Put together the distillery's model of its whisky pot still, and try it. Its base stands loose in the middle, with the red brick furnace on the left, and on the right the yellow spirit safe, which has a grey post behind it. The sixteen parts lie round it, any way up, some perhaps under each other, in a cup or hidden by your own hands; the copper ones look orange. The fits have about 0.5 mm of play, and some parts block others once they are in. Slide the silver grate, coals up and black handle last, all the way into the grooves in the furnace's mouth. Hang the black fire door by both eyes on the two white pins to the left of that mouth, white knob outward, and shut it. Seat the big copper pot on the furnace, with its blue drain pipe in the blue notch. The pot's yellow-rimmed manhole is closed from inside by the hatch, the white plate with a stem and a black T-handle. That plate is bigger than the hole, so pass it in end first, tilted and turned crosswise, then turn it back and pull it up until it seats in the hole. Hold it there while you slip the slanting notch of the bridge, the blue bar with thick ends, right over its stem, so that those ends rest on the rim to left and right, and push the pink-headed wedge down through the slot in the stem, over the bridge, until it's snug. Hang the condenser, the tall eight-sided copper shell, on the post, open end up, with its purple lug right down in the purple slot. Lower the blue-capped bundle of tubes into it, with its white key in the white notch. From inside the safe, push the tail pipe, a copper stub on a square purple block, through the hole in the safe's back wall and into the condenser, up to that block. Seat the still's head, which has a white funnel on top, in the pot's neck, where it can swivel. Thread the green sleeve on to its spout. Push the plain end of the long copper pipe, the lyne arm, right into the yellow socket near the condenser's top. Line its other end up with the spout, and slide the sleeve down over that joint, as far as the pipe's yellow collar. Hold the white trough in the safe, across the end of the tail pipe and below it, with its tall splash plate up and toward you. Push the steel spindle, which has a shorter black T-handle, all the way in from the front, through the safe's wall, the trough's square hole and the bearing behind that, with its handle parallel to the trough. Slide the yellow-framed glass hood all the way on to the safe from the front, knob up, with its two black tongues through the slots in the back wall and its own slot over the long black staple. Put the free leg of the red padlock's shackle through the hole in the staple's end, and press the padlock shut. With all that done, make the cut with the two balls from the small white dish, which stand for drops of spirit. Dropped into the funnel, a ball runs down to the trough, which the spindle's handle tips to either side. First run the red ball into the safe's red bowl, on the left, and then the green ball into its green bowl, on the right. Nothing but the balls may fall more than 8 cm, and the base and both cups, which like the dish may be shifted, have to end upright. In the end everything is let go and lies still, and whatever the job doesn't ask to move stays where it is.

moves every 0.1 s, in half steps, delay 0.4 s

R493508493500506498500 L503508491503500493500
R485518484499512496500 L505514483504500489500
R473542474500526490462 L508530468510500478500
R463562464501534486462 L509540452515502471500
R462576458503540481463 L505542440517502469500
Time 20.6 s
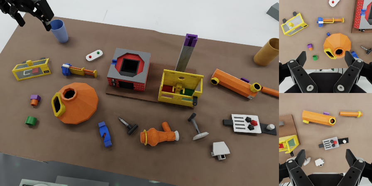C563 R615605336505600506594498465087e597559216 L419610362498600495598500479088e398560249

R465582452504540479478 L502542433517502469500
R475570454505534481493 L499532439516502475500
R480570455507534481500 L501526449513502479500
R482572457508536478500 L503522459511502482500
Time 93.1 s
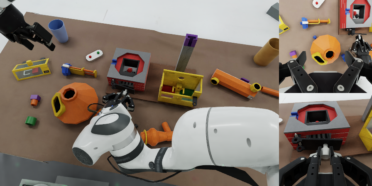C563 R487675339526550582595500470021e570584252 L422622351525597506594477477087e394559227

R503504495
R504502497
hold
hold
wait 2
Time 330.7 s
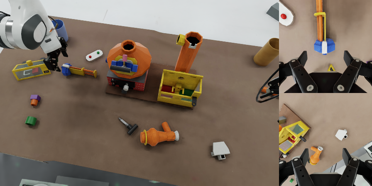C563 R593622298478597512549522416075e593561172 L412677376500600499480499402084e401565266

L497506507503500506500
L499506504
L498504502
hold
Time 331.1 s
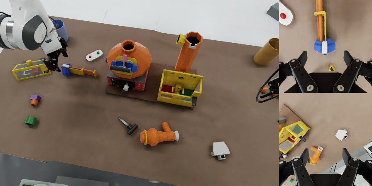C563 R593622298478597512549522416075e593561172 L412677376498600499479499402084e401566266

hold
hold
hold
L500506500
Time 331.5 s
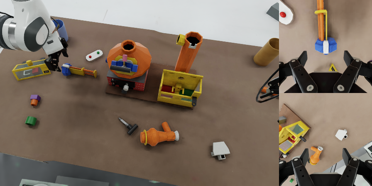C563 R593622298478597512549522416075e593561172 L412678377497600501479500402084e401566266

L500512498
L500524498
L498534498
L498542498
L498544500
L498534500
L498528500
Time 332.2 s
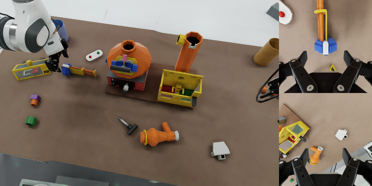C563 R593622298478597512549522416075e593561172 L411680376496600501479500402084e402566267

L500522500
L500520500
L500520500
L500520500
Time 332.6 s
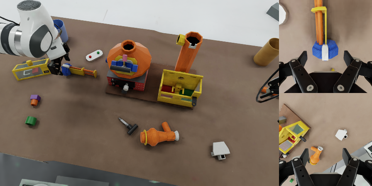C563 R593622298478597512549522416075e593561172 L411686376496600501479500402084e402567269

L500520500
L500520500
L500514502
L500508502
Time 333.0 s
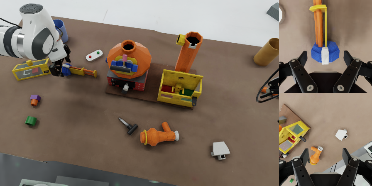C563 R593622298478597512549522416075e593561172 L411689376496600501479500402084e403568270

hold
hold
hold
L500500500500498498460
